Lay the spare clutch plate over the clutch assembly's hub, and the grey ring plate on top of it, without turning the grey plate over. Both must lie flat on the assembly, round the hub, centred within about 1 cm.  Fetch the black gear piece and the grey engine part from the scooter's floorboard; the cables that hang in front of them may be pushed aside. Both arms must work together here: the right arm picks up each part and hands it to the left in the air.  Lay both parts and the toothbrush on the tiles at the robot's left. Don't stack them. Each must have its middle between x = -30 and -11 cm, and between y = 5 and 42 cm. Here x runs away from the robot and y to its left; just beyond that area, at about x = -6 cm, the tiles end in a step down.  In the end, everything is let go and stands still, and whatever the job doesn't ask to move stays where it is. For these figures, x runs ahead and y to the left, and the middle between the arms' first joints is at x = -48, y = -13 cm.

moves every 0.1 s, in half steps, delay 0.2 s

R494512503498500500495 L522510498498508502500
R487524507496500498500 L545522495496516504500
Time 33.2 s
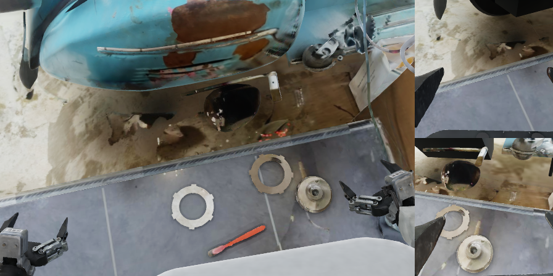C571 R578739320465560572590499544102e623647190 L414738296508558581600500491101e427655155

R485530506494500497493 L557526496496518504500
R483530506494500497495 L557528496494518503500
R485530508496500498493 L557528496494520503500
R485530508496500498495 L557526494494520501500
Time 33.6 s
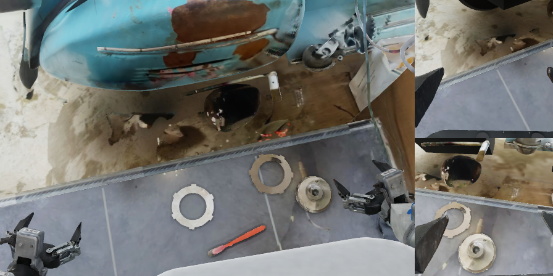C571 R575743321466562571590499544095e623650193 L422742295514560578598502481101e424655156

R485532506494500497492 L557528494494518501500
R483532506494500497495 L555528494496518504500
R485530506494500497492 L557528494496518504500
R485530506494500499495 L557528494494520503500
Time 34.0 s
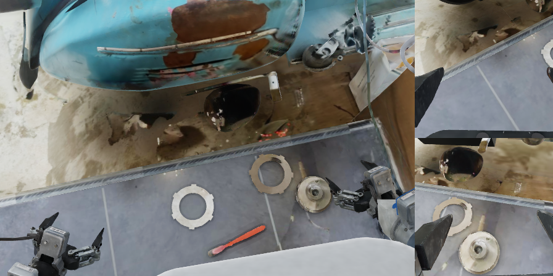C571 R572749322467565568590499544087e622655196 L433748294523564573594503467101e420656159

R485530508496500498492 L557526496494520503500
R485532506496500498495 L555526496496518504500
R483532506494500497493 L557528494494518503500
R485532506494500497495 L557528492494520503500
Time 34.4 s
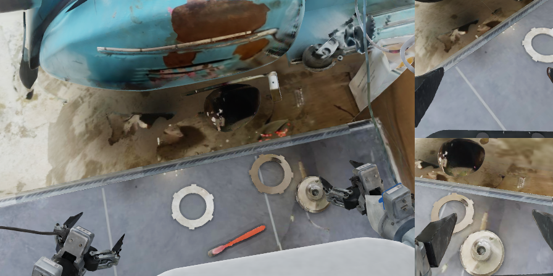C571 R569755324468568566590499544079e621660199 L444753293531567567589505455101e416658163

R485530508494500497492 L555526496496520504500
R485532506494500497494 L555528494494518503500
R485530508496500498492 L555528494494518503500
R485532506494500497495 L557526496494520503500
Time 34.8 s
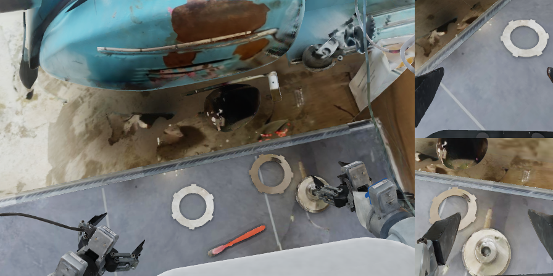C571 R566761325469571563589499545071e619665203 L456758292537571560582505443101e414662168

R485532506494502499493 L555528494496516504492
R485530508496502500495 L555526496498514502492
R485532506494500497493 L557528492496512502487
R485532506494500497495 L555528496496512502491
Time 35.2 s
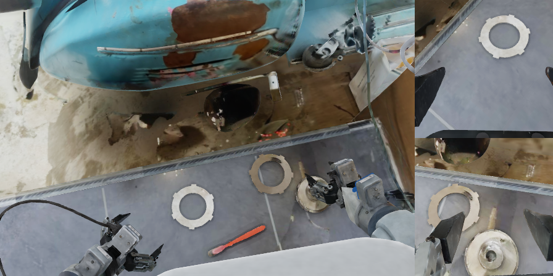C571 R563767327470573561590500544063e616670207 L467764291542574553574505433097e413667174

R485530508496500498492 L557526494496512502488
R485532504494500497494 L555528494496512502492
R485532506494500497492 L557526494496514502488
R483532508494500497495 L555528496496514504491
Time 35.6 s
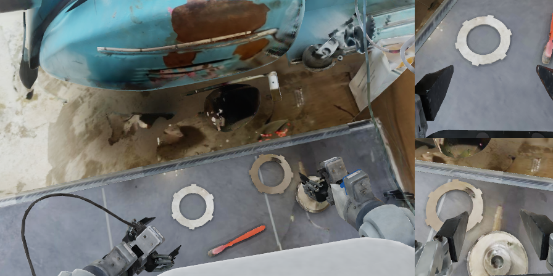C571 R559773328471576558590500544055e613674210 L477769290545576547568504427083e415672178

R483532506494500497493 L555526496496512502487
R485532506496500498495 L557526494496512502491
R485532506496500498493e493514527 L555528494496512504487
R485532504494500497495e495514530 L557528494496512502491
